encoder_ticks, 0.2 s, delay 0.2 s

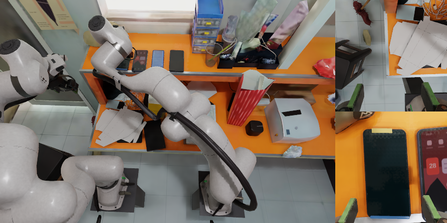R joints 53 43 -8 -42 -12 101 52, 585 258 396, 39 0 -92, -2 -100 -1, 91. L joints 3 -44 19 -136 10 105 19, 337 470 423, 20 0 -98, 0 -100 0, 82. Camera -162 -32 1156, 48 2 -87, 4 -100 -1
2648,2539,1959,1567,1915,3198,2635,91,2082,1545,2270,495,2162,3244,2265,82

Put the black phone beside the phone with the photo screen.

2668,2274,1953,1243,1860,3273,2638,90,2082,1545,2270,495,2162,3244,2265,82
